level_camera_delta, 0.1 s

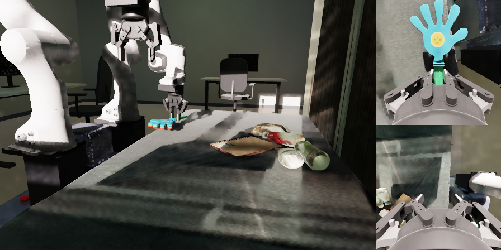R -149 -13 772, -2 100 1, -96 -2 28, 85. L -59 246 1211, -2 100 1, -87 -2 49, 25. Camera 295, 0 23 97, 100 0 0

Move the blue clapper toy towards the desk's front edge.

L495511497498500497475
